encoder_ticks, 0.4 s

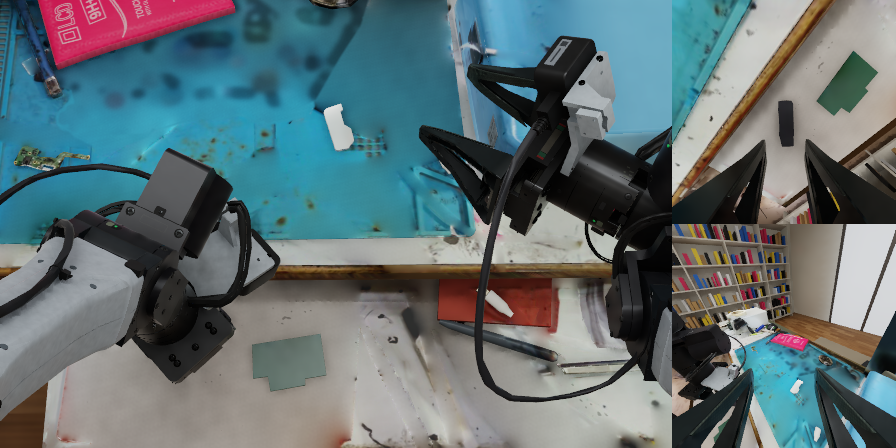R joints -4 75 28 35 -58 -5, 330 -108 206, 57 81 -11, 81 -58 -9, 64. L joints -26 90 39 -32 3 22, 220 112 -4, 8 -10 -99, -75 -66 0, 42. Camera -3 13 858, 35 -4 -94, -2 -100 3
2007,2899,2361,2450,1391,1994,64,1750,3071,2489,1683,2080,2304,42

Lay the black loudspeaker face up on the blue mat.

2007,2899,2361,2450,1391,1994,63,1748,3122,2453,1760,2079,2281,42
